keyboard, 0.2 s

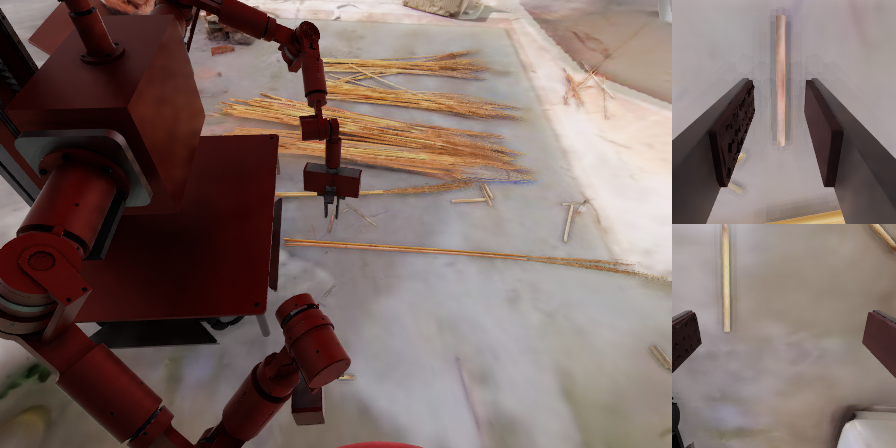R -40 733 208, 3 100 -1, 6 -2 -100, 94. L -14 911 782, -3 99 -12, -98 0 19, 27. Camera 951, 0 78 63, 100 0 0

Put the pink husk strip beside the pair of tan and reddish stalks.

L> f14 s4 i1 x3
